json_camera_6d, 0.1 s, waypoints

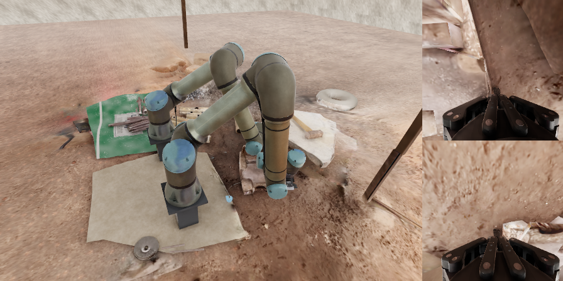R 360 238 1177, 1 55 84, -100 1 0, 0. L 358 197 1230, 3 89 46, 100 -3 -2, 0. Camera 732, 0 -80 -60
{"right": {"position": [0.360, 0.238, 1.177], "rotation": [0.004, 0.837, -0.547, -1.000, 0.006, 0.003], "gripper": 0.000}, "left": {"position": [0.358, 0.197, 1.230], "rotation": [0.007, -0.464, 0.886, 0.999, -0.026, -0.022], "gripper": 0.000}}

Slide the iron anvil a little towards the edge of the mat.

{"right": {"position": [0.349, 0.239, 1.176], "rotation": [-0.010, 0.838, -0.546, -1.000, -0.008, 0.006], "gripper": 0.000}, "left": {"position": [0.349, 0.198, 1.228], "rotation": [0.040, -0.462, 0.886, 0.999, 0.002, -0.044], "gripper": 0.000}}
